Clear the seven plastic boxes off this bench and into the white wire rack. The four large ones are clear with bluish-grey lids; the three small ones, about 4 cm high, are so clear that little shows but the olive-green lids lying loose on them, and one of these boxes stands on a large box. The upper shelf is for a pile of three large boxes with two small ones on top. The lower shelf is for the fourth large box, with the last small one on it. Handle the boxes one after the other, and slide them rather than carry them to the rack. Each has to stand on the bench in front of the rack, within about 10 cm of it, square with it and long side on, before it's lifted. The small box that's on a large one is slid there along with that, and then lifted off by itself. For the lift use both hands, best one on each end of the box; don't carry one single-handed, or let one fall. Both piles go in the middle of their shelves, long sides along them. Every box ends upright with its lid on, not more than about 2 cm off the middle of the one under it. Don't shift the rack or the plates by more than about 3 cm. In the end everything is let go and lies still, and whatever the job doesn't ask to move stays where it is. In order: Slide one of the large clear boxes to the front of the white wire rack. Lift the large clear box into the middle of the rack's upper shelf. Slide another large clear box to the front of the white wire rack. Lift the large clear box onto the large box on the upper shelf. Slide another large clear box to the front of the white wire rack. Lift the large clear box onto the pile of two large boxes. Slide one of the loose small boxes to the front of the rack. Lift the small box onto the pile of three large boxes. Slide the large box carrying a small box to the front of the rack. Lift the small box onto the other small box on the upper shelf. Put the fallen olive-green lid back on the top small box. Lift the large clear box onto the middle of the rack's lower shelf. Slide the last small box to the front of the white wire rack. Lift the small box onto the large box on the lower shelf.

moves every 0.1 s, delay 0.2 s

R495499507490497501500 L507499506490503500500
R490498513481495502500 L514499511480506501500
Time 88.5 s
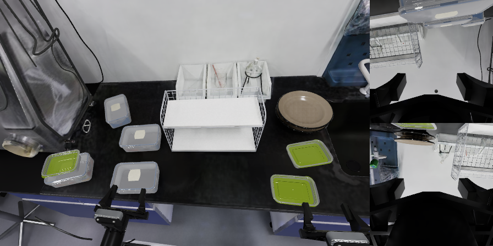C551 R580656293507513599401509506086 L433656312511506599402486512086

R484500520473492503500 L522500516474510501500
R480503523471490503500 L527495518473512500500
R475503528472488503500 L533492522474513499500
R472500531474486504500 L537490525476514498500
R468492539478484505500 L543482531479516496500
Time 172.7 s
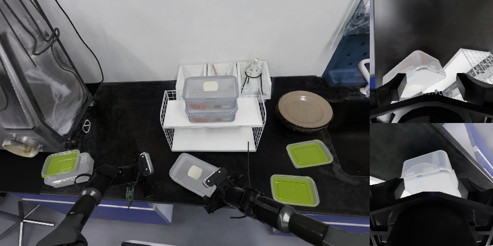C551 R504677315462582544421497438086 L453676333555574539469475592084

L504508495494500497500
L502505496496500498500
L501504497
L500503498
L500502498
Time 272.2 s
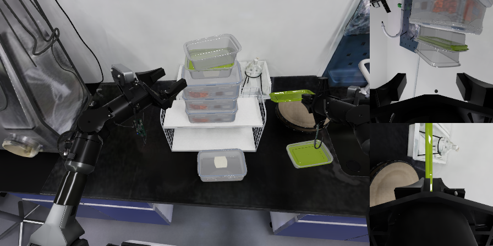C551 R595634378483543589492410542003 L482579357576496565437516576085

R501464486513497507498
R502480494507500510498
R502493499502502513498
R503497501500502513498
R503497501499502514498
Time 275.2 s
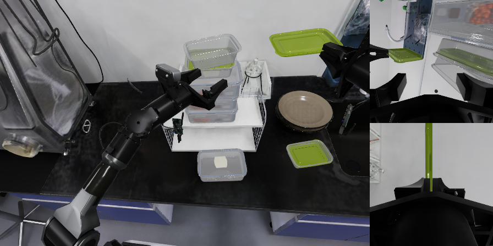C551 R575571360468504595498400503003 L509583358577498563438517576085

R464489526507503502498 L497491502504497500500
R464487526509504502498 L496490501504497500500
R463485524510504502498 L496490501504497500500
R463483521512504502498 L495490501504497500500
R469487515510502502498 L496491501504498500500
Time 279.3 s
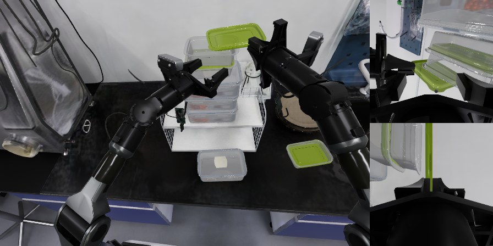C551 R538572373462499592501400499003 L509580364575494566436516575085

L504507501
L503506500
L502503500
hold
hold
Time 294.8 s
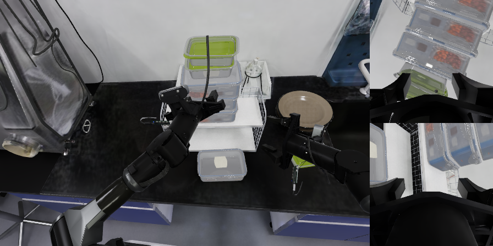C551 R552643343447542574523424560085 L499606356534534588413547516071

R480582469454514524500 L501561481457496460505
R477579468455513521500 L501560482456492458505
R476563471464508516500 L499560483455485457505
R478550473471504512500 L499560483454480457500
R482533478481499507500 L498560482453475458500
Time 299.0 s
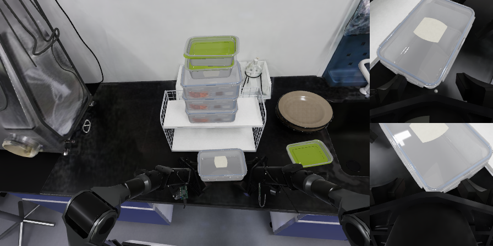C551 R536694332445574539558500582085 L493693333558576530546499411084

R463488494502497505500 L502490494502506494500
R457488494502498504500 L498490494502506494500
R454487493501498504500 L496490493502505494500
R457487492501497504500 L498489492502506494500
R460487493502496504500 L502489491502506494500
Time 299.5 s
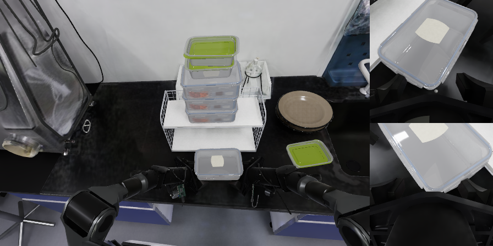C551 R530694332448575542562499578086 L489694336559575532548499412084

R473489497502497503500 L503492493502505496500
R483492500502498502500 L503494495502503498500
R490495503502500501500 L502496498502502500500
R496497505501501500500 L498499501502500501500
R496497504 L498498500
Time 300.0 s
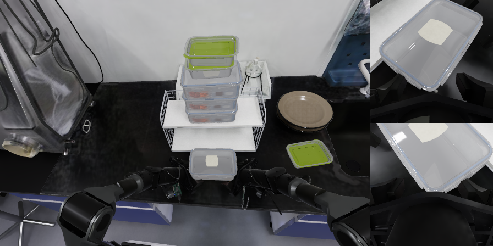C551 R525694332450575543565500576086 L485694337558574533550499414084

R496494504 L499498500
R496493504503499500500 L499498499
R497492504503499500500 L499498499
R497492504503499500500 L499498499
R497492504503499500500 L500498499
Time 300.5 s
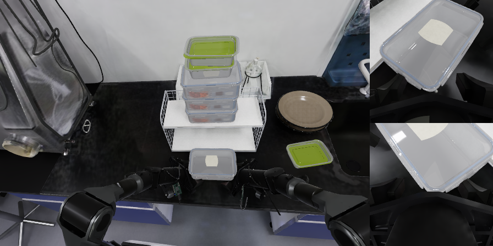C551 R525696332450576543566501575086 L485694337558574534550500414084

R497492504503499500500 L500498499
R497493504503500500500 L500498499
R498494503 L501497499
R499495502 L501497500
R499495502 L502497500
R499495501 L502497500
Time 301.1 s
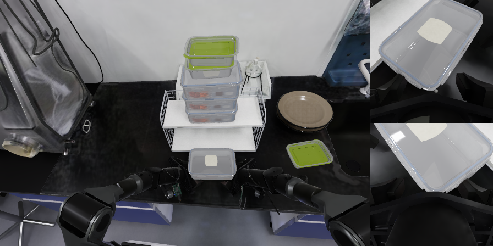C551 R525695333451575544566499575086 L484694337557575534551501414084

R499496501 L502498500
R499497500 L502498500
L502498500
L502498500
L502498500
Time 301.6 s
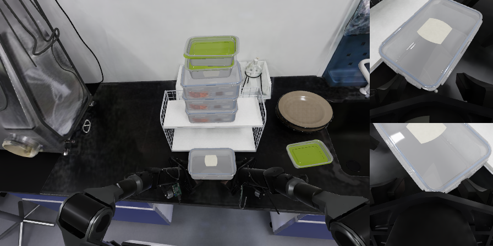C551 R525694333451575545566498575086 L484694337557574534551501414084

L502498500
R501493500501500499500 L500492500502499502500
R502486500503501497500 L499485501503499504500
R505479503506503495500 L496477506507496507500
R508475507508504493500 L493473512510494510500
R509477517508505494500 L493475522511493508500
R510482525508505495500 L494479531510493506500
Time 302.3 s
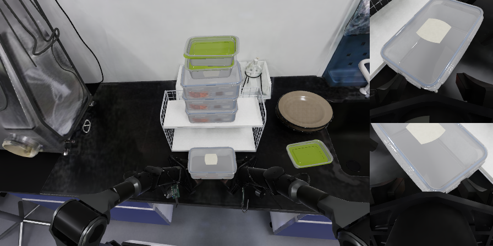C551 R525688333454574549567493574086 L484688336553576539551508414084

R511490530506505496500 L495487535508494504500
R511495532505505496500 L497492536507495503500
R511501533504504497500 L497498536505496503500
R511504532503504497500 L497501536505496503500
R509504531502503498500 L498500534504497502500
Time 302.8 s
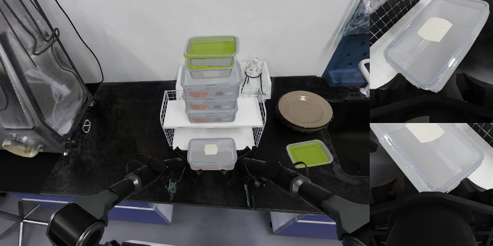C551 R526682342457572555568487572086 L485683345549574545553515417084

R508502529501502498500 L499499531503498502500
R506501527 L500497530503499502500
R505501526501500498500 L501497529502499502500
R504502525500500498500 L502497528502500501500
R504501525 L502496527
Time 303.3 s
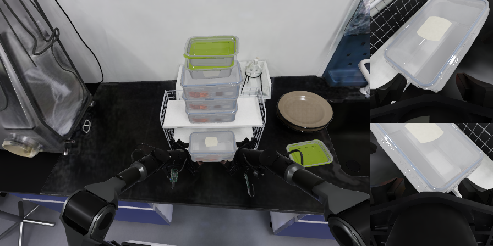C551 R527683352457572554568488572086 L486684355549576543553513416084

R503502523500500498500 L502496527502500501500
R503502523500499498500 L503496527502500502500
R502501517 L502495521503500502500
R501499511 L501494514504499501500
R501498507502501499500 L501493511505498500500
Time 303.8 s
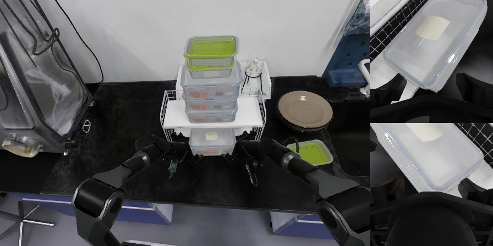C551 R528684359456575549566490574086 L487685361549578539550511414084

R500496506503502499500 L501492511505498500500
R500496507503502499500 L501492511506498500500
R500496507504502499500 L501491511506498500500
R500496506503501499500 L500492510506498500500
R500497505503501499500 L501493508504498500500
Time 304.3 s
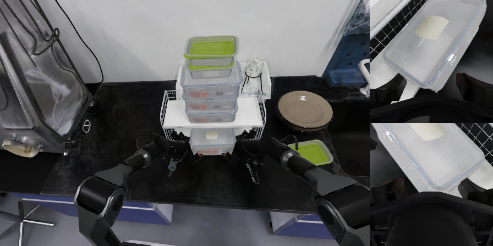C551 R528684359456575549566490574086 L487685362549578539550511414084

R500498504 L501495505503499500500
R500499502 L501497503
L500499501
hold
hold
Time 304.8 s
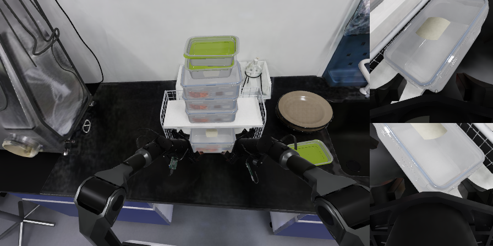C551 R528684360457574551567488574086 L487684364549577542551514415084

hold
R501501508 L501500507
R501502517501501500500 L502501515501500500500
R501503521 L503504520
R501505521 L502507520
R500507515 L502511514
R499509509 L502513508
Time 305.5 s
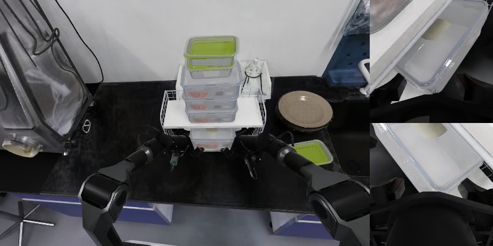C551 R528686367458574553568487572086 L488685371548575544552516416084

R499510503 L502515502499502500500
R499510501500498500500 L502515499
R499506501 L501510499
R500505500 L500509498
R504507502500501500500 L495511500498499501500
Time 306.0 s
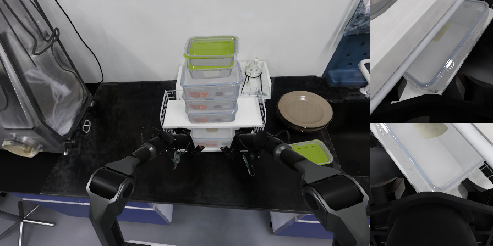C551 R529690369459574553567486573086 L488689374548575545552517416085

R509510505500503500500 L491514504499497501500
R509507504 L491512503499497501500
R508504503 L492508502
R508502502 L492505501
R508503501 L492505500
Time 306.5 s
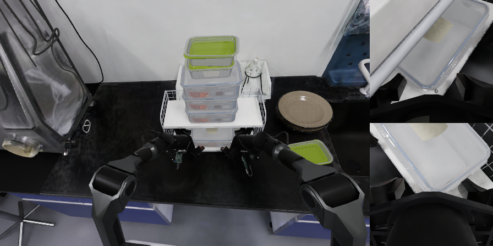C551 R529692370459574553567485573086 L488691375548575545552517416085

R508502501 L492505500
R508502501 L492505500
R508503501 L493504500
R507503501 L493503501
R506502500 L493503501
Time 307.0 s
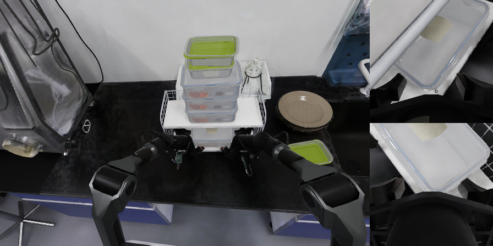C551 R529692370459574553568485572086 L488692374548575545552517416085

R505502500 L494502501
R505501501 L496501501
R503500501 L498500501
hold
hold
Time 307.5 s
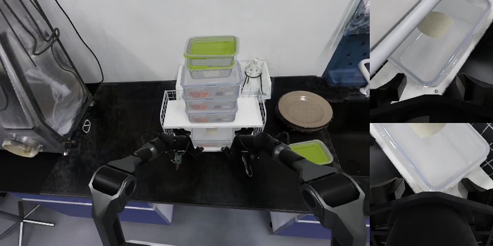C551 R530692370459574553568486572086 L487692374547576545553516417085

hold
hold
hold
hold
R502501491499498500500 L498500492499501500500
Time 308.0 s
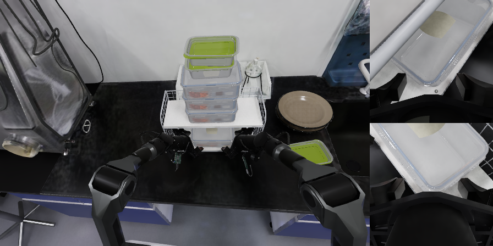C551 R530692370459574553569486572086 L487692374547576545553516417085

R503501482498496501500 L495500484498503499500
R501499474498496501500 L495500475497504499500
R497496470498496502500 L497498470498504498500
R495497464498496502500 L496500463497503498500
R495500459498496502500 L495502458497504498500
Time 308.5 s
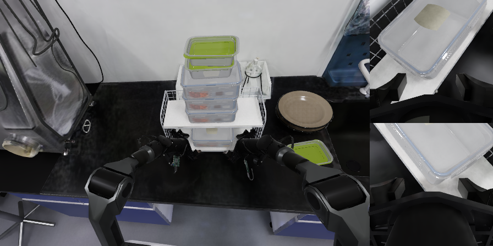C551 R532693362458576550567489573086 L483693367547577543552514416085

R494502451498496503500 L496504451496504498500
R492503444497495503500 L497505445496504498500
R507487453500499503500 L488493444498503498500
R523471464504503504500 L479481444501503497500
R539459476507508504500 L472470446502509499500
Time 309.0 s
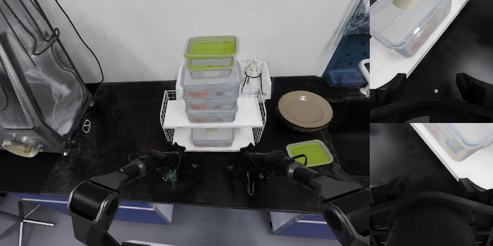C551 R533693345457576549567491574086 L479692349549578540550512414085

R548456482509512503500 L470466446502516501500
R557463491510508499493 L471474445499520507500
R563472497510504495493 L472486444497520512500
R568485505508494487483 L476499453494516512500
R568494509506485482485 L480507462493511511500
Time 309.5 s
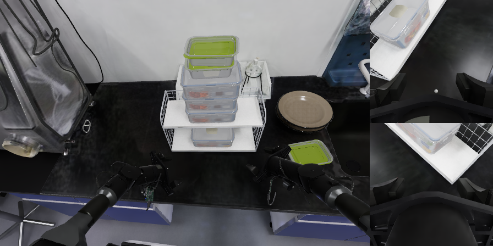C551 R561672340468565569578477558076 L464674328551577538532524408085

R568498514505479478479 L490511476492506507500
R568499518504476476486 L497512487493503503500
R567501518502473475480 L501512494493501500500
R568501518501472475486 L502511496494501499500
R569501518501470473480 L503511496494501499500
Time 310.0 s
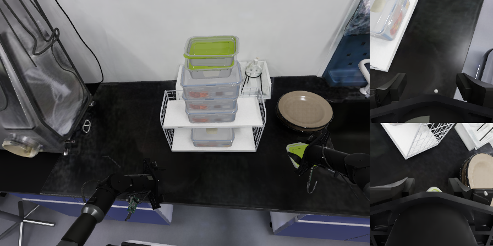C551 R590667347475567569554450568045 L460674322547582533524525406085

R569500518500468472486 L503511496494501499500
R569499517500468471481 L503510497494501499500
R569499516499469470487 L502507498496500500500
R564512516498481481494 L501504498
R559524516498493492500 L500502499
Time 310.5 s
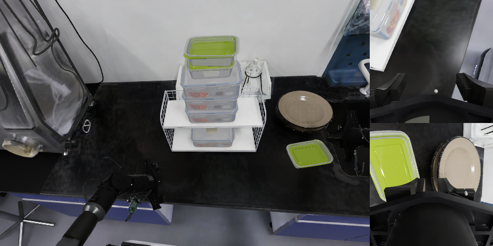C551 R622663357479576561500437578014 L460676321547583530523521405085

R533549511494498503500
R509566506490498509500
R492566502489496510500
R487558501490495509500
R488541501493495506500
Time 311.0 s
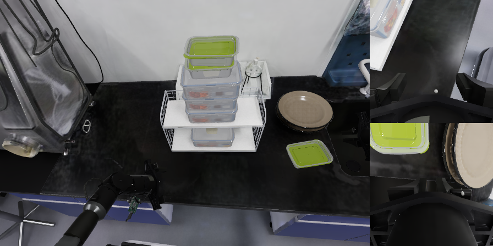C551 R638683360478582552496446584014 L460676321547583530524520405085

R489529502495495504500
R490513503498496502500
R491503503499496501500
R492498503500497501500
R492497503501497502500
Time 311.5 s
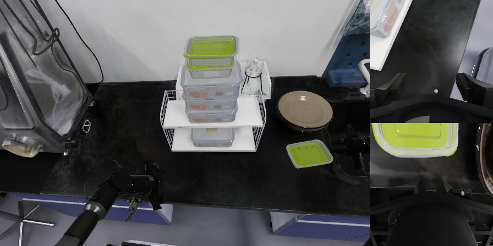C551 R637696359473585545496452588014 L460676321547583529524520405085

R492498503501497502500
R491498503500497502500
R492497502
R494497502
R495498500
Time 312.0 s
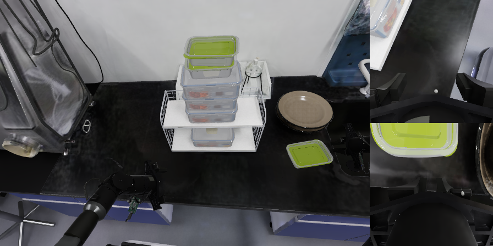C551 R636696360473585545494452588014 L460676321547583529524520405085

R497499500
hold
hold
hold
hold
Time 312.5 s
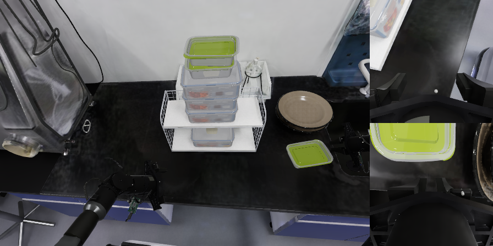C551 R635696360471585545494452588014 L460676321547583529524520405085

hold
R492505499499500502500
R484509498497499504500
R478510495496498505500
R475508493495498505500
R472506489494499506500
R471503486493500507500
R468500483493500507505
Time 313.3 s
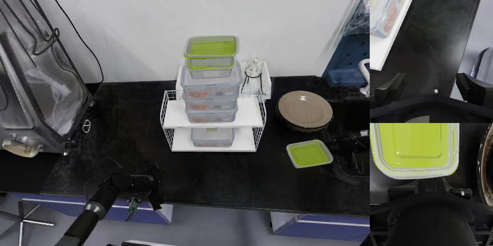C551 R627699359466585540494456589014 L460676321547583529524520405085

R465499481492501508505
R460500479490501509507
R457501478489501509500
R455502477488501509500
R454503476487501509500
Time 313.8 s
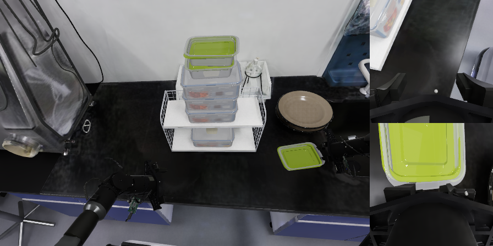C551 R614700353458585532498464593022 L460676321547583529524520405085

R454504476486501509500
R455505476486502508500
R455505476485502507500
R455505475484503507500
R455505476484503506500
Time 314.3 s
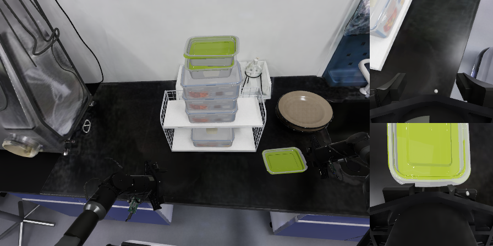C551 R596701346451585520502478598022 L460676321547583529524520405085

R455506476483503505500
R455506476483503504500
R455507476483504503500
R459507478487504502500
R462507480491504501500
